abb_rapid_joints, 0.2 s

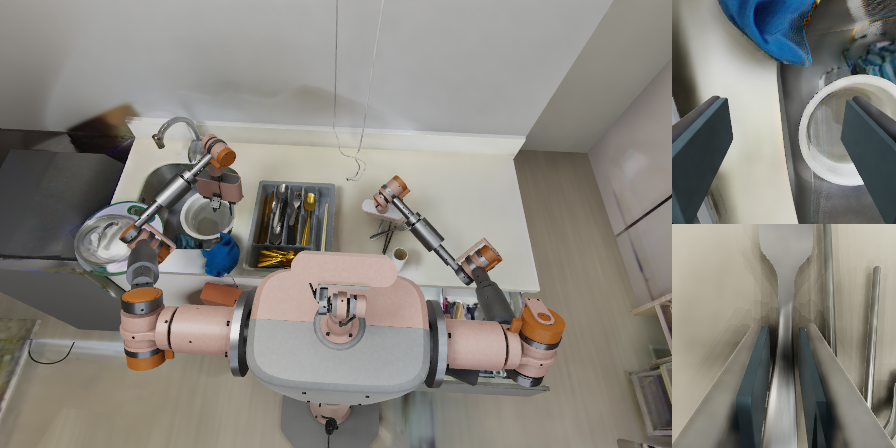R joints 147 -89 -141 -63 21 95 57, 566 -162 19, 35 -18 -92, -27 -96 8, 13. L joints -134 -64 136 -90 -52 114 144, 496 404 130, -17 6 -98, 14 99 4, 51. Camera -189 10 1293, 49 1 -87, 5 -100 2
T_ROB_R: MoveAbsJ [147.4,-89.5,-141.3,-63.3,20.9,95.4,56.7], vmax, fine, tool0;
T_ROB_R: g_MoveTo 12.5;
T_ROB_L: MoveAbsJ [-134.0,-64.1,136.2,-89.6,-52.2,114.1,144.4], vmax, fine, tool0;
T_ROB_L: g_MoveTo 50.8;

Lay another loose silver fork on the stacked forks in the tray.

T_ROB_R: MoveAbsJ [147.1,-89.7,-140.8,-63.2,20.2,95.5,56.8], vmax, fine, tool0;
T_ROB_R: g_MoveTo 0.0;
T_ROB_L: g_MoveTo 50.3;
